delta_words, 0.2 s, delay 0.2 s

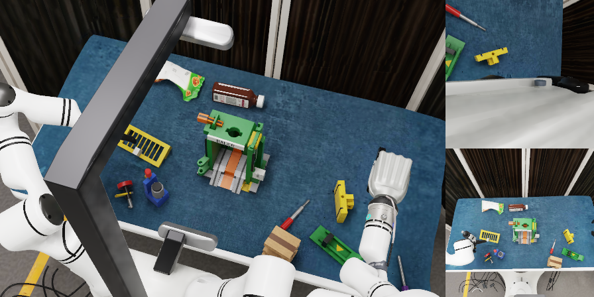R 363 1221 639, -15 84 52, 27 -47 84, 40, tips -14 73 141, -26 129 140, -27 81 80, -45 84 77, -63 89 72. L -263 1336 791, 73 62 29, -68 62 39, 69, tips 12 61 144, 24 145 142, 30 85 81, 49 88 78, 67 93 74. Camera 1502, 0 87 50, 100 0 0

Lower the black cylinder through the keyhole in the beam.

R right 0 open 6t500501500i500499500m500500500l500500500 L left 59 away 3 tipaway 5 cw 3 tipleft 11 open 7t500500500i500500500r500500500
